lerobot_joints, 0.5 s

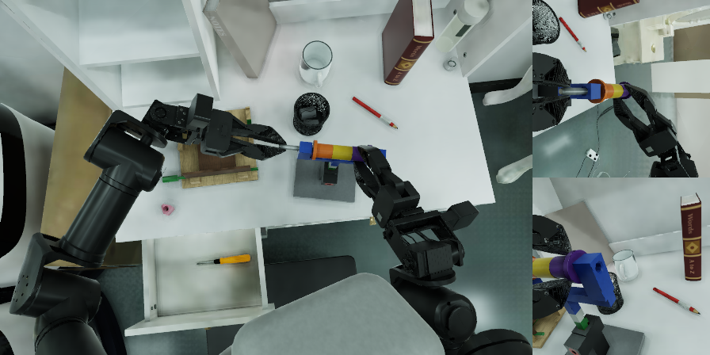R joints 33 -22 10 -153 -107 -21 -46, 385 -174 234, 84 22 -50, -53 12 -84, 30. L joints -39 37 -43 -92 29 14 -71, 422 -12 230, -20 -92 -34, -98 21 0, 10. Camera 201 41 1003, 20 -2 -98, -10 -99 0
{"right_j1.pos": 33.1, "right_j2.pos": -21.9, "right_j3.pos": 10.4, "right_j4.pos": -152.6, "right_j5.pos": -106.9, "right_j6.pos": -21.4, "right_j7.pos": -46.4, "right_grip.pos": 32, "left_j1.pos": -38.8, "left_j2.pos": 37.0, "left_j3.pos": -42.5, "left_j4.pos": -92.1, "left_j5.pos": 29.0, "left_j6.pos": 14.1, "left_j7.pos": -70.5, "left_grip.pos": 10}

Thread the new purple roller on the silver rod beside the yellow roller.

{"right_j1.pos": 33.1, "right_j2.pos": -21.9, "right_j3.pos": 10.4, "right_j4.pos": -152.6, "right_j5.pos": -106.9, "right_j6.pos": -21.4, "right_j7.pos": -46.4, "right_grip.pos": 0, "left_j1.pos": -38.8, "left_j2.pos": 36.3, "left_j3.pos": -43.0, "left_j4.pos": -92.8, "left_j5.pos": 28.7, "left_j6.pos": 14.9, "left_j7.pos": -69.6, "left_grip.pos": 0}
